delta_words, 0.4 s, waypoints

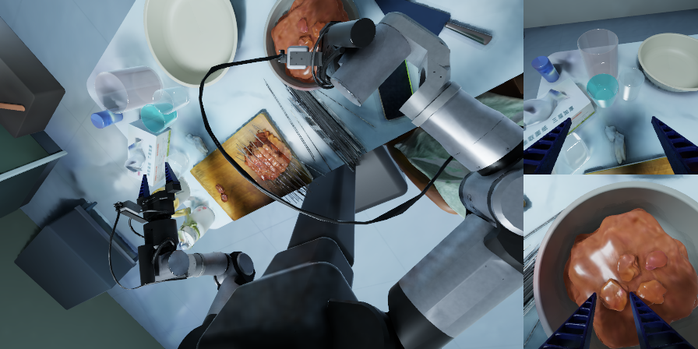R -85 710 -29, -47 88 -2, -3 0 100, 44. L -522 548 -355, -44 56 70, 85 2 52, 103. Camera 787, -28 84 -47, 95 32 0

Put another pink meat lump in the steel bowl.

R left 37 up 48 near 55 tipnear 1 ccw 6 tipleft 3
